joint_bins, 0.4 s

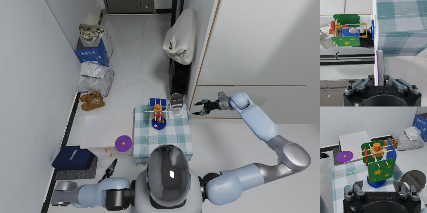R joints 65 16 -96 95 66 -19 -56, 497 -220 364, 26 72 -64, 94 -34 0, 69. L joints 48 -26 70 -69 22 5 -87, 288 363 10, 89 -45 -2, 0 4 -100, 18. Camera -81 20 1327, 54 -1 -84, -5 -100 -2

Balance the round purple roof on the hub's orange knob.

128 128 128 128 128 128 128 172 141 124 107 140 133 119 126 46
